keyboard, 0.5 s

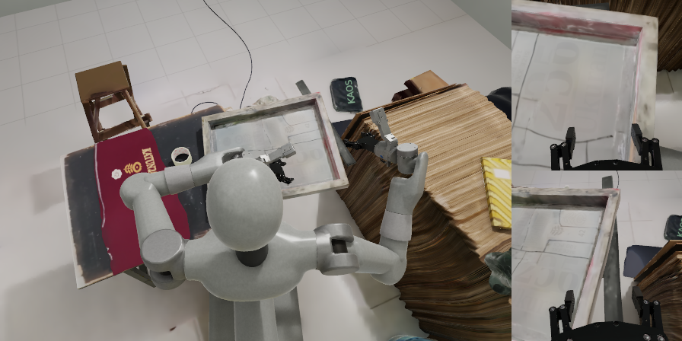R 386 983 678, -36 60 72, 90 1 44, 71. L 125 1092 590, 68 68 27, 36 2 -93, 70. Camera 1244, 0 88 48, 100 0 0

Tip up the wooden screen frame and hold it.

L> d27 f1 s8 i1 e2
